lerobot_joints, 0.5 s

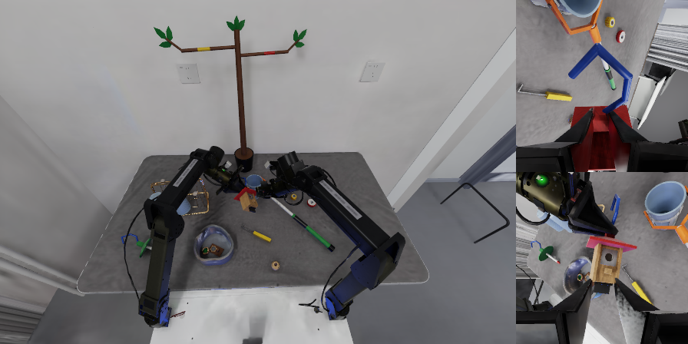R joints 29 88 93 -55 -23 20, 322 -56 279, 28 61 -74, 37 -78 -51, 24. L joints -21 129 131 -77 48 -32, 400 11 207, -14 -75 -64, 16 -66 74, 16. Camera -125 -22 880, 68 -3 -73, -4 -100 1
{"right_j1.pos": 29.4, "right_j2.pos": 88.0, "right_j3.pos": 92.5, "right_j4.pos": -54.9, "right_j5.pos": -22.6, "right_j6.pos": 19.6, "right_grip.pos": 26, "left_j1.pos": -20.7, "left_j2.pos": 129.1, "left_j3.pos": 131.0, "left_j4.pos": -77.5, "left_j5.pos": 48.5, "left_j6.pos": -32.1, "left_grip.pos": 17}

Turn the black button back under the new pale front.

{"right_j1.pos": 40.8, "right_j2.pos": 78.2, "right_j3.pos": 79.9, "right_j4.pos": -42.1, "right_j5.pos": 0.3, "right_j6.pos": 13.5, "right_grip.pos": 27, "left_j1.pos": -20.7, "left_j2.pos": 129.0, "left_j3.pos": 130.9, "left_j4.pos": -77.5, "left_j5.pos": 48.5, "left_j6.pos": -32.1, "left_grip.pos": 0}
